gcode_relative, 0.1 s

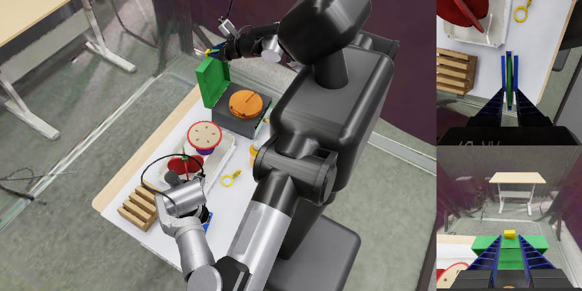R 494 -252 319, 90 6 -44, 7 -100 0, 39. L 223 285 141, 6 -25 -97, -97 -24 0, 27. Camera -57 585 1182, 29 -47 -84, -85 -53 0

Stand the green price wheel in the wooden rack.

T1 G91 G1 X0.0 Y0.0 Z0.0 A0.0 B0.0 C0.0 S40.1
T2 G91 G1 X0.0 Y0.0 Z0.0 A0.1 B0.1 C-0.1 S0.0
